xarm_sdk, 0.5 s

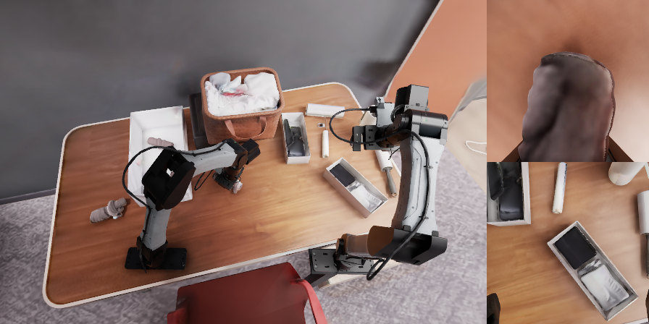R 275 -347 306, 46 3 -89, 1 -100 -2, 98. L 285 88 25, 12 21 -97, 87 -50 0, 41. Camera -183 7 956, 51 2 -86, 1 -100 -1
right.set_servo_cartesian([275.1, -347.1, 306.0, -178.5, -27.3, 0.0])
right.set_gripper_position(850)
left.set_servo_cartesian([284.7, 87.7, 25.0, 179.9, -14.3, 60.2])
left.set_gripper_position(358)

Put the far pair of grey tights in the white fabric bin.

left.set_servo_cartesian([280.5, 86.1, 81.6, 180.7, -14.6, 59.9])
left.set_gripper_position(0)
